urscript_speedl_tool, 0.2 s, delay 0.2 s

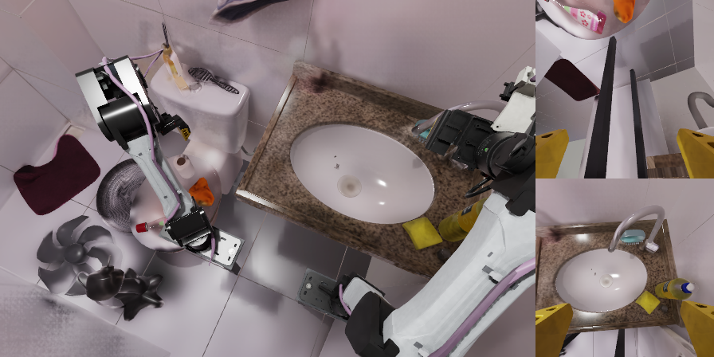R 322 426 221, 30 78 55, 89 -3 -45, 94. L -291 826 425, 24 93 -29, 78 -1 62, 94. Camera 814, 0 93 36, 100 0 0

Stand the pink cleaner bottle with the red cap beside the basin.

speedl(in_tool([0.011, -0.001, -0.031, -0.03, 0.10, 0.05]), a=5) # right
rq_move(0) # right
speedl(in_tool([0.080, -0.068, 0.106, -0.09, -0.02, -0.37]), a=5) # left
rq_move(0) # left
